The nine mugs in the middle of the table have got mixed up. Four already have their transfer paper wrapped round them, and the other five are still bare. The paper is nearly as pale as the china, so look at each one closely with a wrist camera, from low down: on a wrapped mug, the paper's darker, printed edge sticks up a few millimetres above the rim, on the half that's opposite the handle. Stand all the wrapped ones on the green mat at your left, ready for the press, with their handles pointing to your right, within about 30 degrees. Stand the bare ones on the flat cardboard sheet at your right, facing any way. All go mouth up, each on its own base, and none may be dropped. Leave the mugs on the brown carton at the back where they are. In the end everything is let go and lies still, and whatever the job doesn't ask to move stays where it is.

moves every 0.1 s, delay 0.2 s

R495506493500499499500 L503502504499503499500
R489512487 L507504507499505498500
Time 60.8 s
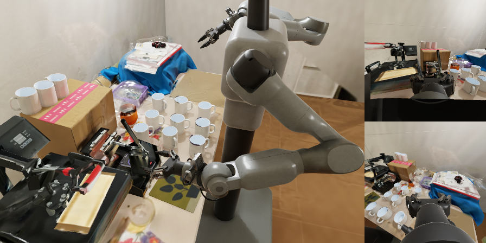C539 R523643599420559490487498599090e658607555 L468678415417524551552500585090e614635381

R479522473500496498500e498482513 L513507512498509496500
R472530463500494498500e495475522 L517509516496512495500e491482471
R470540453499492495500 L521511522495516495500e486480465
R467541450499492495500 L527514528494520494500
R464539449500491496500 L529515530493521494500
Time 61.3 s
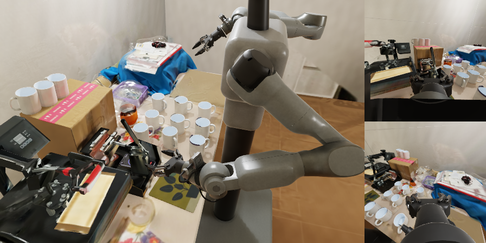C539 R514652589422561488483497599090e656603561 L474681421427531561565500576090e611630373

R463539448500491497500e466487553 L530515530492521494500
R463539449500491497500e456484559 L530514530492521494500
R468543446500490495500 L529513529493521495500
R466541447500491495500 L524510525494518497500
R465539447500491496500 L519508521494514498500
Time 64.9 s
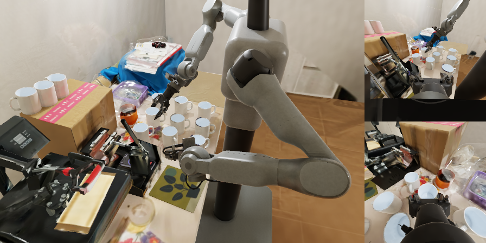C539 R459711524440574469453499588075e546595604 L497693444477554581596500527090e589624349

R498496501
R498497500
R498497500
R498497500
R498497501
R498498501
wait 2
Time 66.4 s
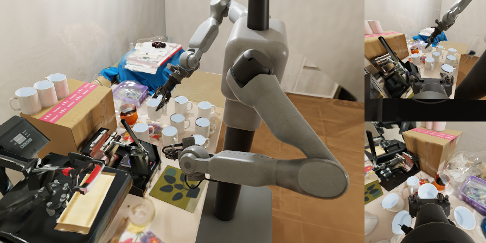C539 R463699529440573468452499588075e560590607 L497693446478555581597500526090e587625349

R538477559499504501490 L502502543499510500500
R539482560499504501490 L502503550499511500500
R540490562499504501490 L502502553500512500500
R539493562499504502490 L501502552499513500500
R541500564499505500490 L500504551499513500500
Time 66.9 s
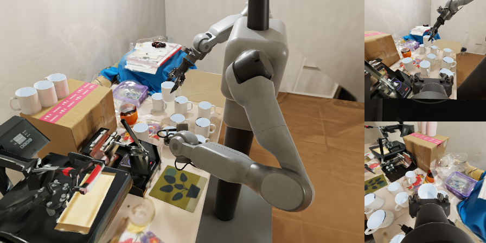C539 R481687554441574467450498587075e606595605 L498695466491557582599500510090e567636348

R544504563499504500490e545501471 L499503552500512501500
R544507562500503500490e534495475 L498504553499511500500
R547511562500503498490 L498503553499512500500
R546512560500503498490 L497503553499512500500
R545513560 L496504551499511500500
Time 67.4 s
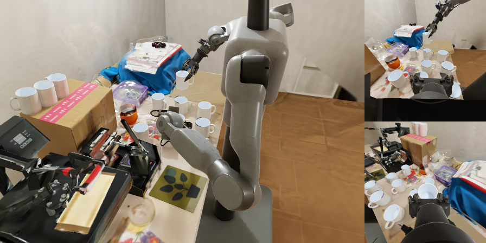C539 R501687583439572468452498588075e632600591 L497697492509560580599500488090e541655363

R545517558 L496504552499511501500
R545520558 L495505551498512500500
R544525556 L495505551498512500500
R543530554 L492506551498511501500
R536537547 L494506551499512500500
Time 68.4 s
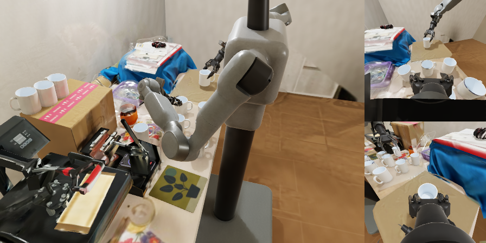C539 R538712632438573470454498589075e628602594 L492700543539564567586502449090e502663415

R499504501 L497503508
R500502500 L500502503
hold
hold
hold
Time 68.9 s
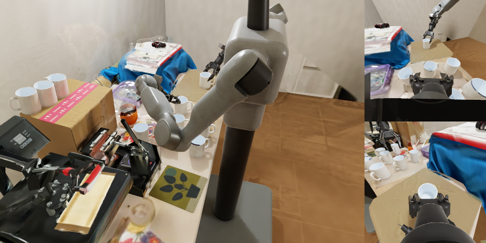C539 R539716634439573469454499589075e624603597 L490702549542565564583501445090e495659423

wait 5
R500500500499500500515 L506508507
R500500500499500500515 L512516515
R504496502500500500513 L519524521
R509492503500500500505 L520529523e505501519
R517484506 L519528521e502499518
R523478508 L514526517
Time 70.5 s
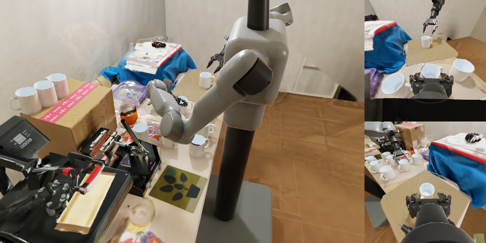C539 R548703639439572469453498588089e630601593 L501716564542564564583501445090e499660435

R506499501 L497503498499500500460
R504501499e498494502 L498502498499500500460
R503501499e497493503 L499502498499500500460
R502502499 L499492498499500500460e490493496
L499482499500500500460e486490494
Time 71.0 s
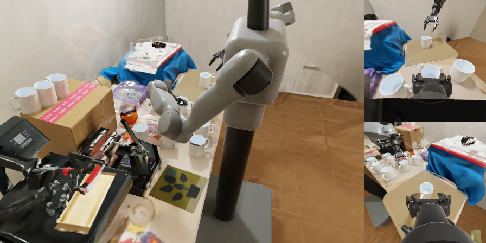C539 R551700641438573469454498589089e632599592 L501717564542564564583501444076e497658435

L499474501
L501471502
L502480502
L499490502
L499496501
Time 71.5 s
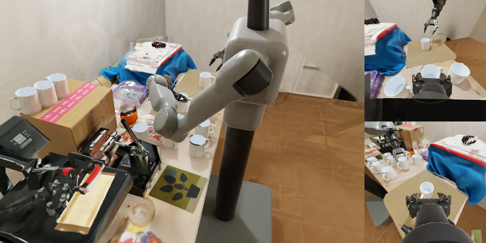C539 R551700640439573469454499589089e632598592 L502709564542565563583500444076e493656433

L500496501
L500496501
L500496501
L500497501
L500498501
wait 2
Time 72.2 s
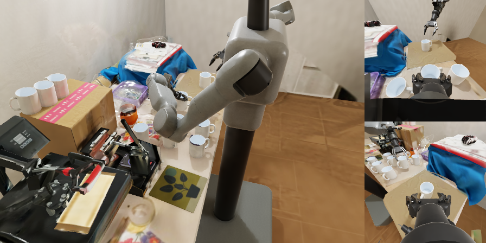C539 R551700641439573469454499589089e632598592 L501708564542564564583501444076e492655432

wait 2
R496500491500498500500 L500491495
R492500483500496500500 L500482491
R484499466500494500500 L499470480
R480500454500492499500 L501462469
R475499443500490499500 L500462457e487489455
R473499440501490499500 L502465449e490488448
R472498437500489500500 L501475441500499502490
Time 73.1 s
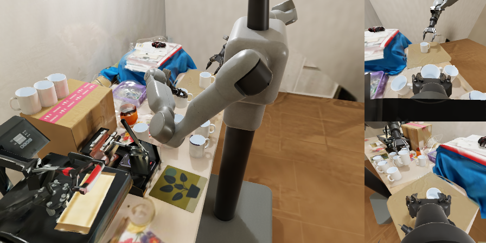C539 R544701626443574464445499584089e634596590 L501695553543564564583500445076e490653421

R472498437500489500500 L502480439500497501490
R472499438500489499500 L503486437500493500490
R472498436500489499500 L502490437501489500490
R471499436501488500500 L501495436501484500490
R471499436501488500500 L501497436500481500490
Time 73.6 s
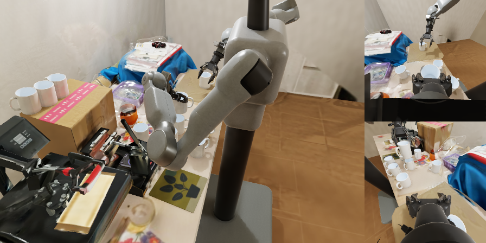C539 R531701595452575455431499573089e634594590 L500684522536565567588501452076e494648389

R472499436500488499500 L501500435500480500490
R471499435500488499500 L500502435500479500490
R471499436501488500500 L499508435500479499490
R471498435500487500500 L499511436500479500490
R472499435500487499500 L498519436499478500490
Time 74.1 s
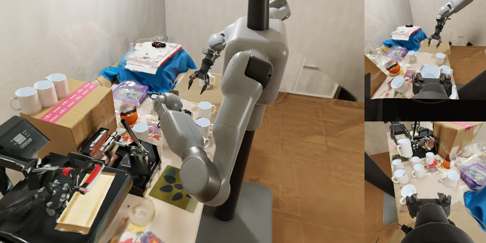C539 R517702565462577449419499559089e623594598 L498684488508564576599501488076e519632352

R472499435501487499500 L499524437498479499490
R472499434501487500500 L500533440498480498490
R473499434501487500500 L500540443498479498490
R475500435501487499500 L502549450498479497490
R475500435501486499500 L501553458498481498490
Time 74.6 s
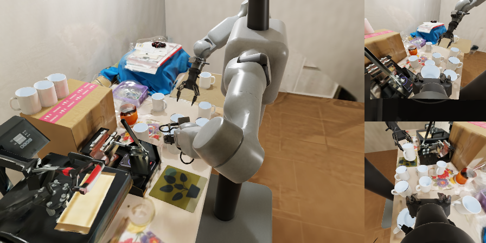C539 R502702534472578444410499543089e595593608 L493694458476563574596502529076e525590336

R475500439501487500500 L501545474499485499490
R476500443501488500500 L502538483499489499490
R484501457501491500500 L502523492500494499490
R488500469501494501500 L502513495
R494500485501497500500 L501506498
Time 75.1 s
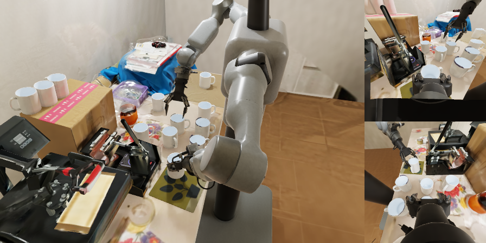C539 R491702505484579441403499525089e558592608 L493714443458564564584501554076e529598336

R498499495 L502503499
L502501499
L502501499
hold
L502501500
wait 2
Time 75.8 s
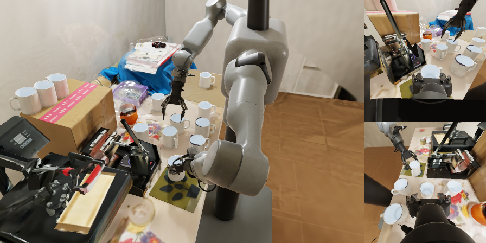C539 R489702499486580441402499521089e549593605 L493716443458565564584501555076e530600336

hold
R498508494 L500501500500500500515
R497516489 L500500500500500500515
R498524482 L503496496500500500512
R498527478 L506492491
R499526478 L512485482
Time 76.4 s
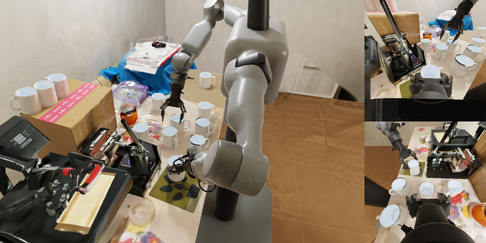C539 R487706497485580441402498522089e546595604 L493716443457564564584501555087e529598336

R499523480 L517478476
R499516486 L520476473
R500510490 L521476473
R499505494 L517482479
R500503496 L513488485
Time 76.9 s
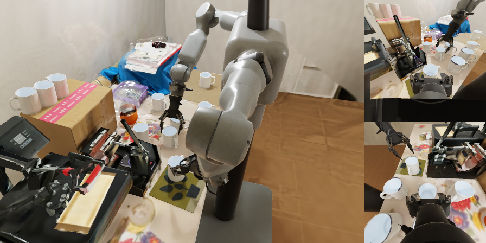C539 R486717490486580441402499521089e536602599 L499705433457563564583501555088e519580339

R500501498499500500460 L507495492
R500500498499500500460 L503500496
R500501499500500500460
R500501500500500500460
R500491499500500500460
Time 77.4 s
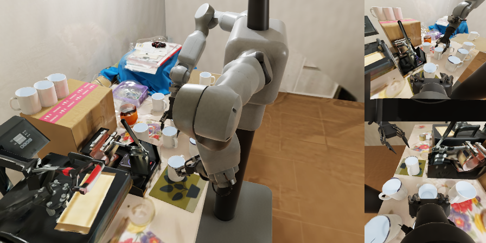C539 R486717488486579441402499521078e535603598 L503701428457564564584501555088e514571343

R500481500500500500460
R499473499
R496470499
R497481499
R497491499
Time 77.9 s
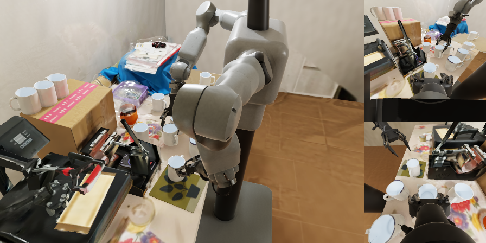C539 R487711489487580441402500521078e537600599 L503701428458564564584501555088e514571343

R499497500
R499497499
R500497499
R500498499
hold
hold
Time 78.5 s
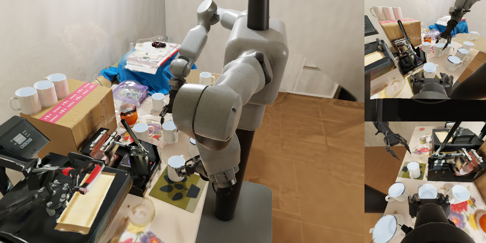C539 R486708488487580441402499521078e538598600 L503701428458564564584501555088e514571343

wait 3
R500488500500501500490
R500477501500502500490
R499459504500504501490
R501448508500505500490
R506452522499506501490
R510464537500507502490
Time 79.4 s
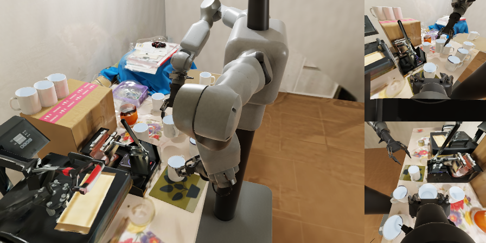C539 R487697489485580442403500525078e544594603 L503701428458564564584501555088e514571343

R517486555501508501490e572488516
R522498564500508500490e583496511
R525505571500509499490 L500496502500504500500
R523505570499510500490 L500493504499508500500
R523506570499511500490 L497488510498513500500
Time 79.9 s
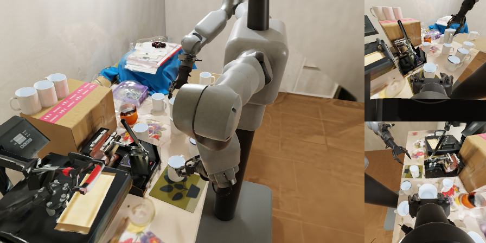C539 R496686512479580444406499534078e575589609 L504701428459565564584500554088e514569344

R524507571500510500490 L497484516498518499500
R524508570500510500490 L495482523497524500500
R523508570500510500490 L495484527496528500500
R524509571500510500490 L495487533497528501500
R526512571500510500490 L495492535497528502500
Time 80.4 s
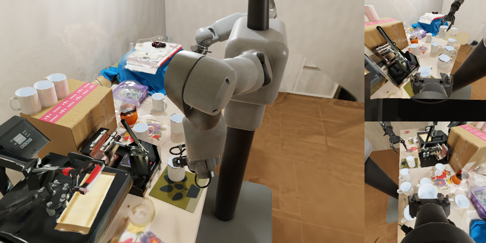C539 R508688546472580446411499545078e613597603 L505695434484570570597499523088e510560349

R527515570500510499490 L497497536498529502500
R528517569500509499490 L498499536499529502500
R527522567500509499490 L498502535501528502500
R527527566500509499490 L499504536502528501500
R526535557500508498490 L503509533501528500500e431500559
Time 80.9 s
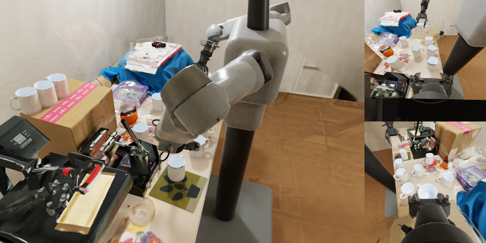C539 R519694580464579451418498557078e628600594 L506694450521574564595499469088e505569349

R524542550500508498490 L506512531502529500500
R517540535500505498490 L506514524501525500500
R511537524500504498490 L503515519500521500500
R504524511 L502511513501515500500
R504514504 L499509508501510501500
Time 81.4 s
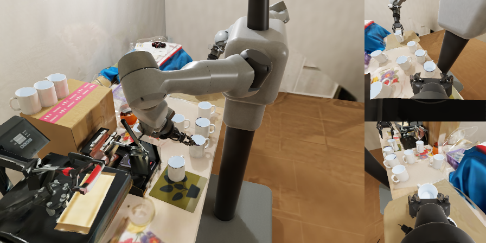C539 R529711604458579455425498567078e625599596 L509699464550572548569500428088e478573374

R500505501 L499505503500505501500
R500502501 L499500503
hold
hold
hold
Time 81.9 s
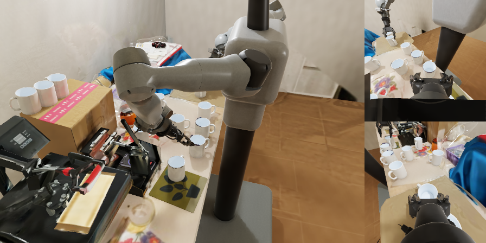C539 R530716606458579456426499567078e622599599 L510702467555572541559501419088e472576384

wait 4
R501501500500500500514 L506508505
R501501500500500500513 L512516510
R503496502500500500511 L519523513
R505492504 L521527515
R510483510 L520525513
R515478513 L518522511
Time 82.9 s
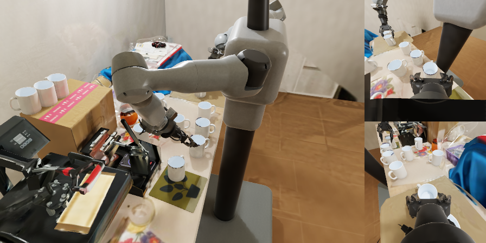C539 R530715607458579455426499567088e622599598 L515709472555572541559501419088e469581389

R516474516 L511516507
R517473516 L507510504
R514479513 L502506503
R510486510 L501503502
R507494505 L500502501500500500460
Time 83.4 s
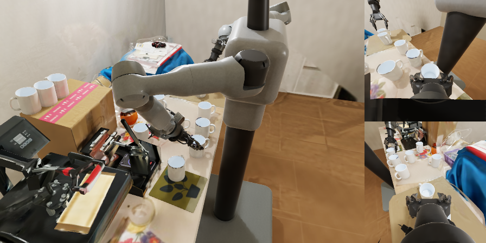C539 R536703613459579455425499567089e628600594 L522717476556572541559501419088e466590396

R504499502 L499501500500500500460
R504501500 L499501500500500500460
R504501500e499493502 L499501500500500500460
R504501500e499492502 L499491500500499500460
R503501499 L499481500
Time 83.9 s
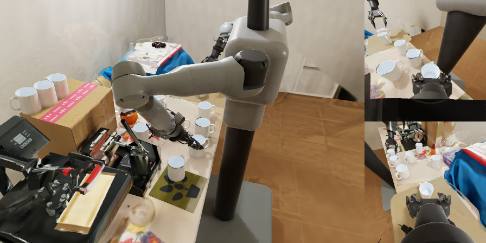C539 R537700615458579456426498567089e630600593 L522717476556572541559501419078e466589396

L501474501
L502473501
L502483501
L501493501e502500493
L501498500e501503495
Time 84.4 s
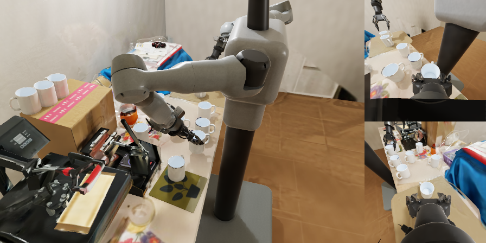C539 R538701615458579456426499567089e630598593 L521709476555573541559501419078e467584393

L502498501
L502498501
L502498501
L501498501
hold
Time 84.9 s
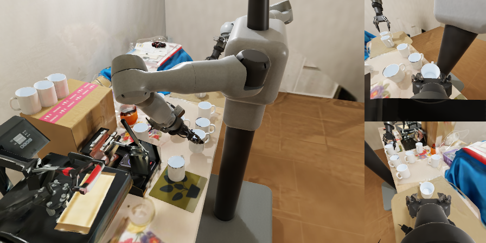C539 R538701614458579456426499567089e630598593 L521708476555573541559501419078e468584390

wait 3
R501500491 L507501492500494500490
R501500481 L514502483500488500490
R504501464498500501500 L524503461499479499490
R506501451497501502500 L528502449500470499490
R508502440497501502500 L522500438499466497490
R509502434497500502500 L509497437500465497490
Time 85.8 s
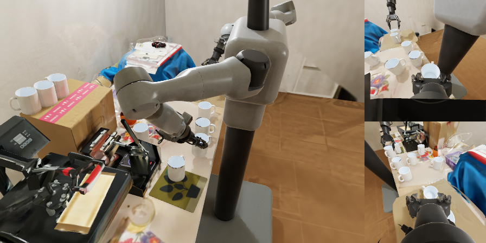C539 R537700604457578455426498567089e635597590 L526709466542573554577503437078e477584374

R508501432497500502500 L487503442500470499490e588484438
R508501432497500501500 L476508449501476499490e530473485
R508501437497500501500 L468517457499486501490e505484499
R507501441497500502500 L476526463496495501490
R506502456 L486517485
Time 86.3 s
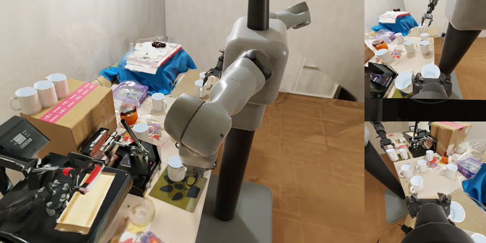C539 R540701572454575452426498567089e647596578 L524710439512571569598501482078e510579343

R505502469498501500500 L494512493
R503502486 L499506498
R503501495 L500503498
R502501500 L500501498
R502501500 L500501498
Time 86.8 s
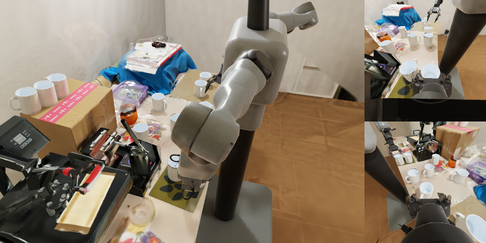C539 R542701556453573450426498567089e651595572 L519717433510572569599501485078e514582341

L500502498
L500502498
L500501498
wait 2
R495509494 L500501499500500500514
R490516488 L500501499500500500512
R484522481 L499496495500500500510
R481526479 L499491492
R482524480 L498483484
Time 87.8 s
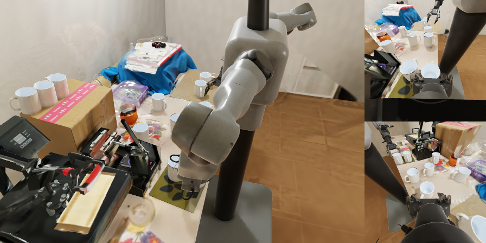C539 R540706553453573451427498568089e649597574 L519717432510572569599501485087e513580342

R484521483 L497477479
R488514489 L497474475
R493508493 L497473475
R495504498 L498480480
R497502499 L498486486
